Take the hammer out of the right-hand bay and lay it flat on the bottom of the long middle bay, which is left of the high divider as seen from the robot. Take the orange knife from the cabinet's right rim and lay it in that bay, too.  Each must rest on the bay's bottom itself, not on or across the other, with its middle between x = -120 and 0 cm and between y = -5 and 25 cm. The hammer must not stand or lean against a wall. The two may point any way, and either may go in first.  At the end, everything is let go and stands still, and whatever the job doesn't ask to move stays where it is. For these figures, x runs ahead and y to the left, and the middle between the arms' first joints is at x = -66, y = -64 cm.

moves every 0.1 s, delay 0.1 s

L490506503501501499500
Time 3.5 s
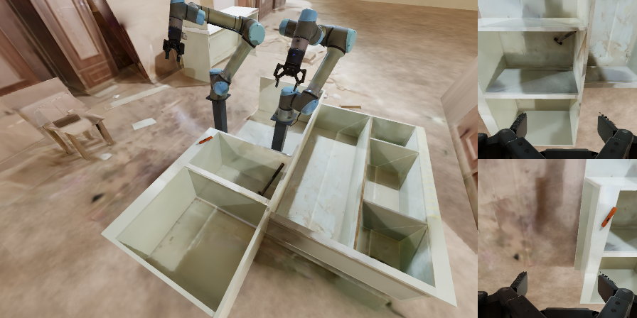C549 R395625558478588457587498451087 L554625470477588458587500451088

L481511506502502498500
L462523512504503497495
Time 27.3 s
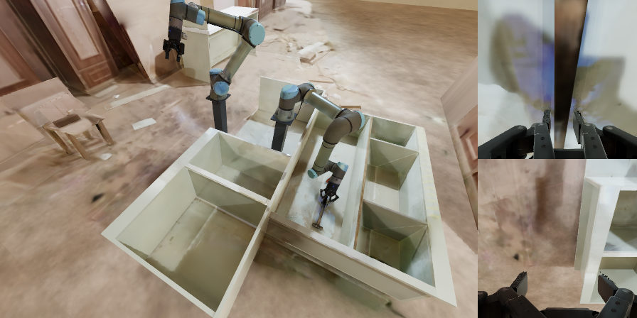C549 R395625558478588457587498451087 L658826424470578445587500451038

L500500500500500500516
hold
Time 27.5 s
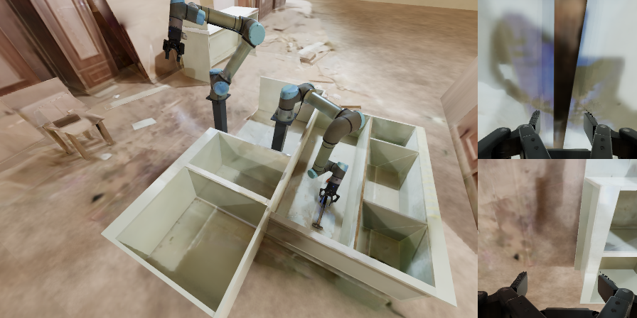C549 R395625558478588457587498451087 L658826424470578445588500452059

hold
hold
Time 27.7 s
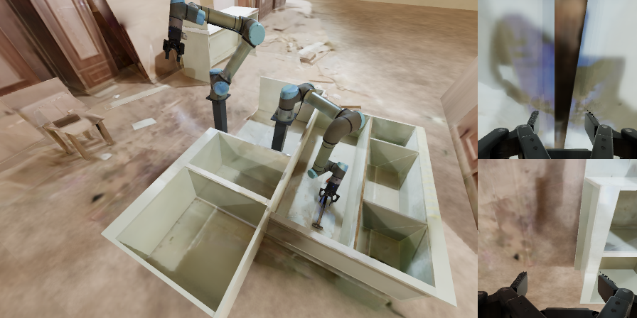C549 R395625558478588457587498451087 L658826424470578445587500451061

L503492506500500500511
L506485511500500500511
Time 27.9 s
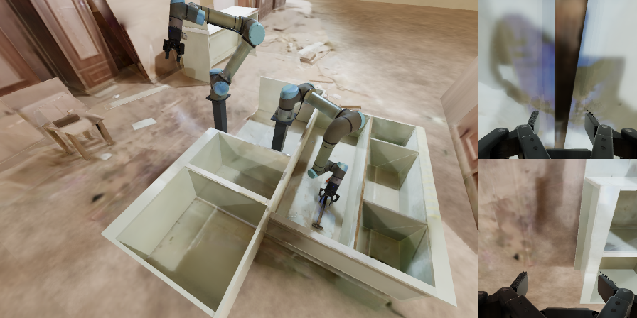C549 R395625558478588457587498451087 L658826424470578445587500451061

L509468516500500500525
L510458516500500500515
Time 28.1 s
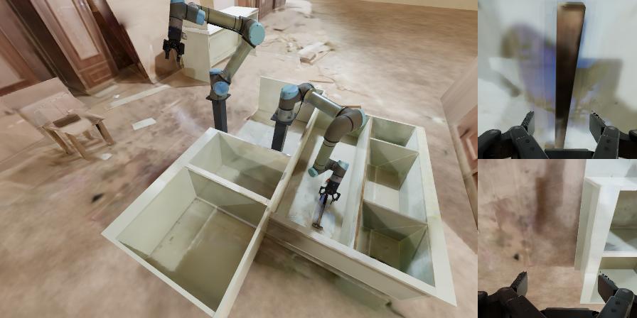C549 R395625558478588457587498451087 L659823426470578446587500451071

L508446512500500500516
L505443506
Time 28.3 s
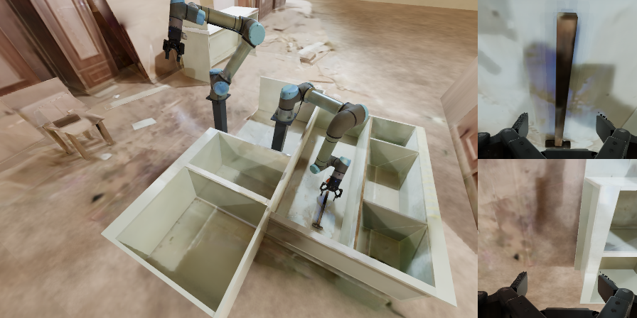C549 R395625558478588457587498451087 L660815429470578446588500452085

L502441501
L501441501
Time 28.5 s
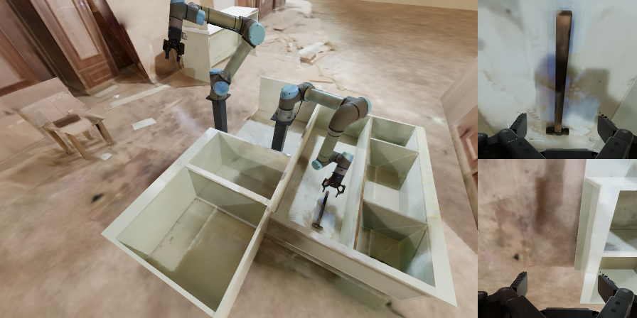C549 R395625558478588457587498451087 L661805430470578446588500452088

L501453501
L501463501
